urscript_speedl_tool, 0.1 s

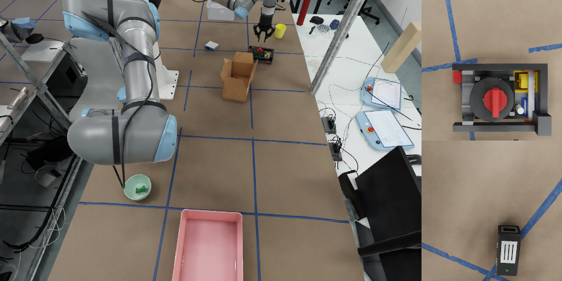R -232 931 730, 37 91 16, -42 1 91, 52. L 332 844 1383, -1 100 0, 97 1 -24, 35. Camera 1010, 0 82 57, 100 0 0

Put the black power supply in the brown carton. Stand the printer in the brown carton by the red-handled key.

speedl(in_tool([0.046, -0.001, 0.086, 0.00, 0.00, 0.00]), a=5) # right
rq_move(106) # right
speedl(in_tool([0.058, -0.001, 0.136, 0.00, 0.00, 0.00]), a=5) # left
rq_move(155) # left
